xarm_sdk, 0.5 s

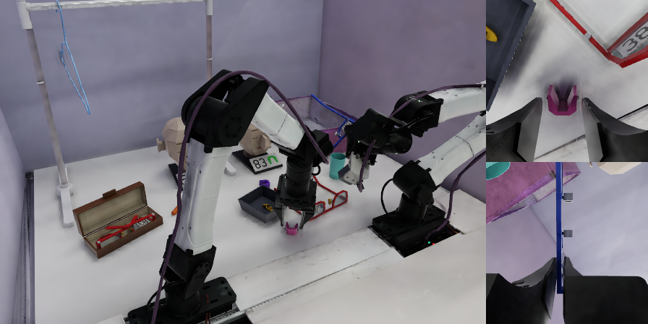R 189 -235 210, 89 0 -45, 26 82 51, 4. L 124 -29 30, 26 -19 -95, -62 -79 -2, 43. Camera -466 417 610, 78 -39 -49, -45 -89 1
right.set_servo_cartesian([189.0, -234.9, 209.7, 131.7, 47.0, 122.8])
right.set_gripper_position(41)
left.set_servo_cartesian([123.9, -28.7, 30.2, -179.1, -18.5, -38.5])
left.set_gripper_position(391)

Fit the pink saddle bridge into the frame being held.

right.set_servo_cartesian([189.0, -234.7, 209.4, 131.8, 47.0, 122.9])
right.set_gripper_position(0)
left.set_servo_cartesian([123.5, -29.1, 30.4, -179.5, -18.4, -39.0])
left.set_gripper_position(0)
